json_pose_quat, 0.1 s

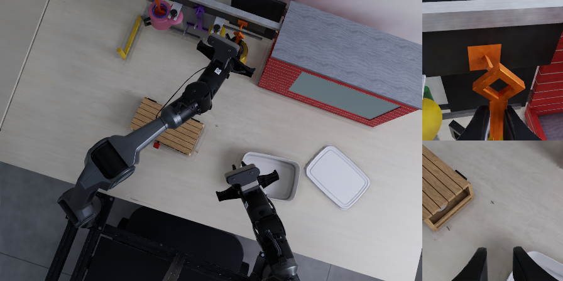R 255 -86 198, 54 45 -71, 64 -77 0, 20. L 571 36 230, 90 -15 -41, -16 -99 2, 11. Camera 180 -35 1232, 12 4 -99, 34 -94 0
{"right": {"position": [0.255, -0.086, 0.198], "rotation": [0.130, -0.869, -0.313, -0.360], "gripper": 0.020}, "left": {"position": [0.571, 0.036, 0.230], "rotation": [0.050, 0.836, -0.061, 0.542], "gripper": 0.011}}

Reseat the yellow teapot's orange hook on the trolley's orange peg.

{"left": {"position": [0.571, 0.040, 0.238], "rotation": [0.038, 0.834, -0.063, 0.546], "gripper": 0.000}}
